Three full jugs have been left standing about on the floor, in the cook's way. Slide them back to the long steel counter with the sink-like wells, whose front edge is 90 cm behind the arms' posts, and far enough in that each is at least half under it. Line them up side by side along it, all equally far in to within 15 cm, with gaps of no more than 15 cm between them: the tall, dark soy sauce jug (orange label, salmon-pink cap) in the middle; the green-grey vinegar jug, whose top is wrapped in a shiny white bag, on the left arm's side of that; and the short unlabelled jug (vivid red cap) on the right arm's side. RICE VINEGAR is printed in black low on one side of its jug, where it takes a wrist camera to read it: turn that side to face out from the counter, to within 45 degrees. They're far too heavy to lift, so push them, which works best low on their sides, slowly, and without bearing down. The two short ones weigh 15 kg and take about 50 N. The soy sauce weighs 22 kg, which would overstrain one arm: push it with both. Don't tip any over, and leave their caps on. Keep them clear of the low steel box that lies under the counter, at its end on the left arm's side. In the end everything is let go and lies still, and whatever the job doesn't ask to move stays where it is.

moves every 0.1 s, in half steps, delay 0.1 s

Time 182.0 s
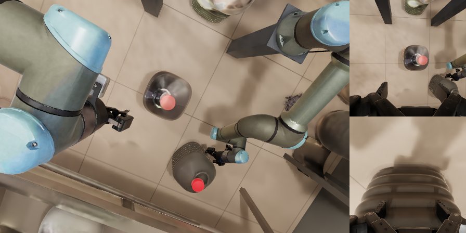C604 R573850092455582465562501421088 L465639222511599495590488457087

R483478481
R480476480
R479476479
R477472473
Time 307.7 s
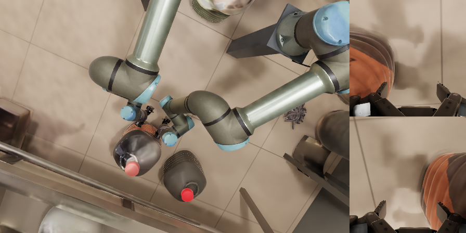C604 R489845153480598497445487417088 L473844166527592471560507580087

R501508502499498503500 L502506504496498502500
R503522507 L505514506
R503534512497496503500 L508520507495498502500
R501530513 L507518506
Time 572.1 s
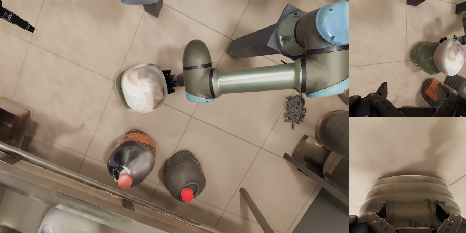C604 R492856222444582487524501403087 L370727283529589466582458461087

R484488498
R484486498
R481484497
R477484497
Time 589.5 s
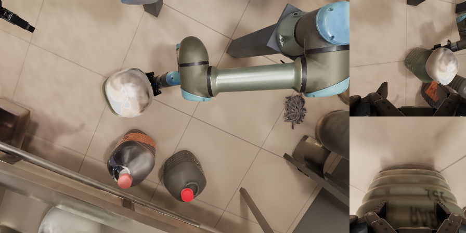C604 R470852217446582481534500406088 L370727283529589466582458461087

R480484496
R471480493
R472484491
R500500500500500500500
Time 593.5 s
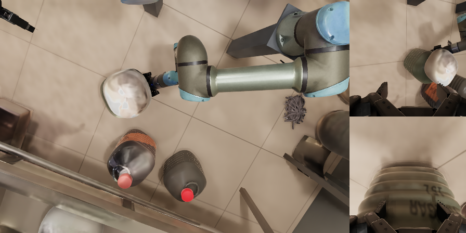C604 R467848217447582480536500407088 L370727283529589466582458461087

R474478492
R472478491
R472478491
R469478490
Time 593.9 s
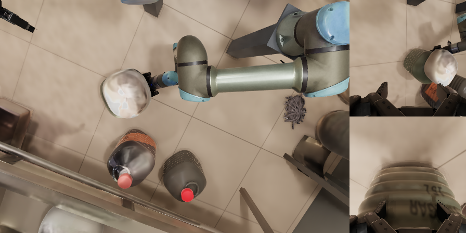C604 R466848217448583480536500407088 L370727283529589466582458461087

R470476492
R470476492
R470478492
R468478492498498505500
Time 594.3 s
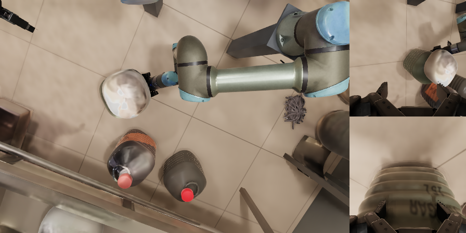C604 R466848216448583480536500407088 L370727283529589466582458461087

R468476492498496505500
R471476493500496504500
R471478493500498504500
R473478493499498507500
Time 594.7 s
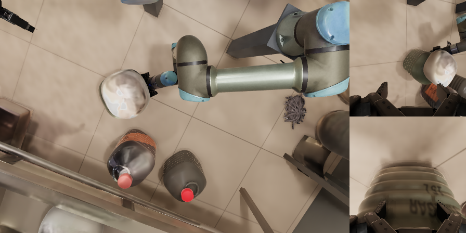C604 R464848216448583479537500407088 L370727283529589466582458461087

R473478493498498505500
R473478493498498505500
R477482493
R478482495
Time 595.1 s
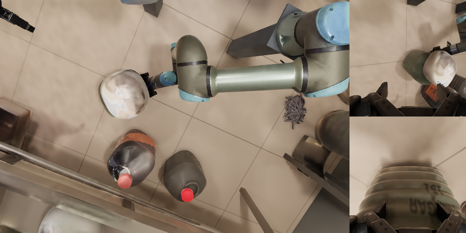C604 R464847216448583479537500407088 L370727283529589466582458461087

R478482495
R500500500500500500500
hold
R501500502
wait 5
R507496490
R526482466501498502500
R556460429501494502500
R584432399500490504500
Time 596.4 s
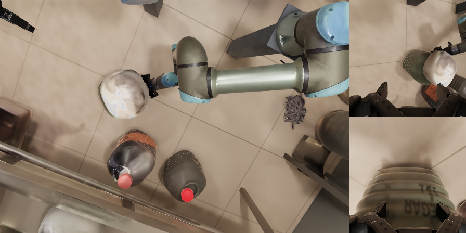C604 R469845211448583478539500408088 L370727283529589466582458461087

R616412377501488506500
R644392367500486509500
R670374366500484509500
R688358378497484508500
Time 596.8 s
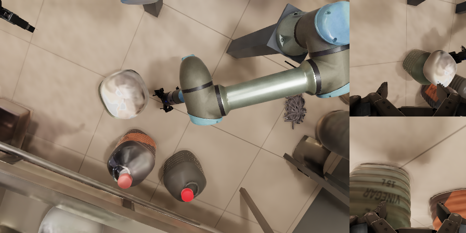C604 R494827187447580474547502412088 L370727283529589466582458461087

R700346394495484509500
R705338414493484510500
R699336436493484510500
R687342457493484508500
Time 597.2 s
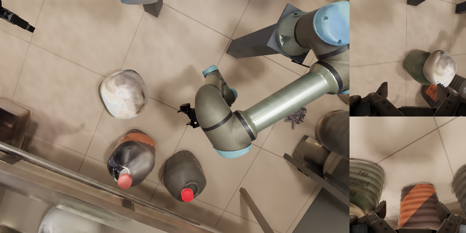C604 R532798171446577465555502417088 L370727283529589466582458461087

R665356476493486508500
R637376488492488506500
R601404496494492505500
R561438499496496502500
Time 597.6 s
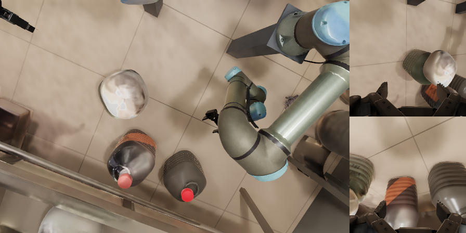C604 R559775168446573458562500421088 L370727283529589466582458461087

R524472500
R504492498
hold
hold
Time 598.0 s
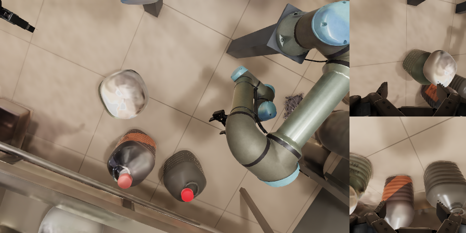C604 R562771168446572457562500422088 L370727283529589466582458461087

hold
L510512493502500499500
L539548474510498493500
L582602448520494486500
L631652430531490482500
L678686428542488481500
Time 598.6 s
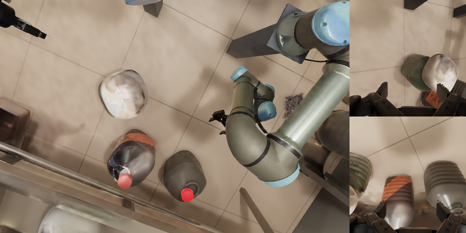C604 R562771168446572457562500422088 L382742275536590477581457459087

L722704443552486483500
L654634472535490491500
L672632497540488495500
L706644523547484503500
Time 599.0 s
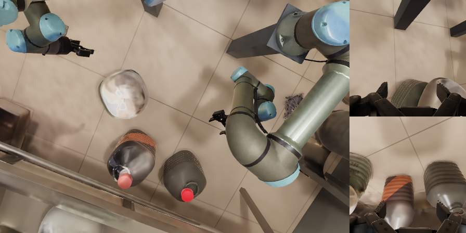C604 R562771168446572457562500422087 L412769268543590502581462455087

L686624523542486501500
L676608554541486508500
L686606592545482517500
L665590584540484515500
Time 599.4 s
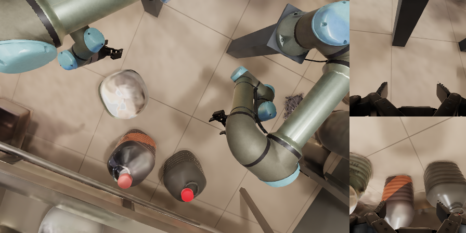C604 R562771168446572457562500422087 L452795277537586535587481455087

L634568602535484519500
L626558623533482525500
L649562670540474535500
L600536653530478533500
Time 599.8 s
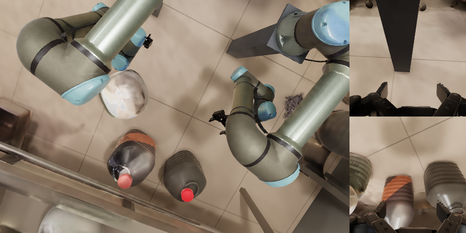C604 R562771168446572457562500422087 L477807300518580557593505464087

L564520622520482526500
L533510577511488515500
L514504535505494506500
L504500509
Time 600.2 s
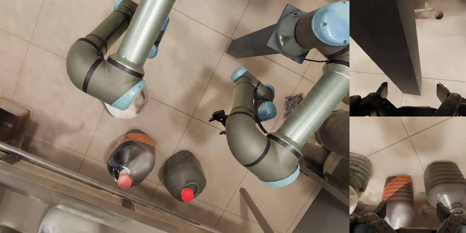C604 R562771168446572457562500422087 L485810317503575566594519474087

hold
hold
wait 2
L494508492497502503500
L481532467491504513500
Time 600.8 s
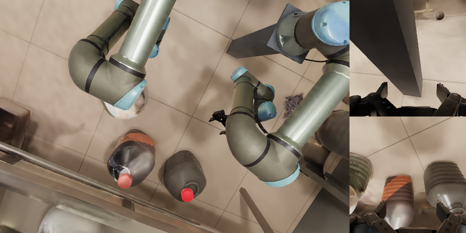C604 R562771168446572457562500422087 L485810317503575566594520474087

L461566434482506528500
L448596399473510538500
L438614368462516548500
L437622340453520552500
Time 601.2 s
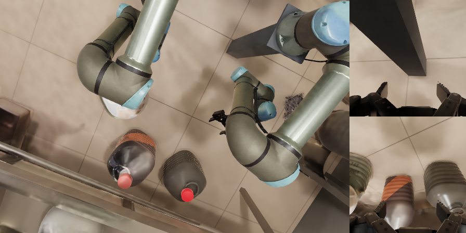C604 R562771168446572457562500422087 L476825299489584553586535463087

L443620320443524554500
L453610304436528553500
L468594297429532547500
L482578300425532538500
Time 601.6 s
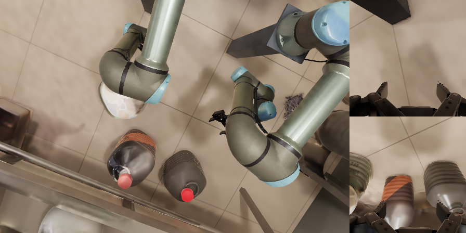C604 R562771168446572457562500422087 L468844268468591526567541438087

L498558312425532529500
L511540330428530521500
L523522356434528514500
L525512386444522508500
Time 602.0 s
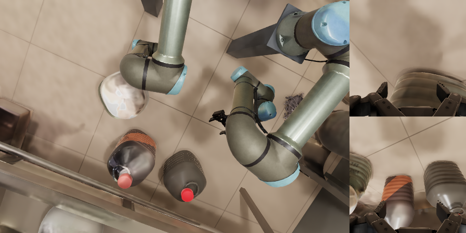C604 R562771168446572457562500422087 L467853233453588491546516412087

L524506417458516504500
L515502451474510501500
L508502483487504501500
hold
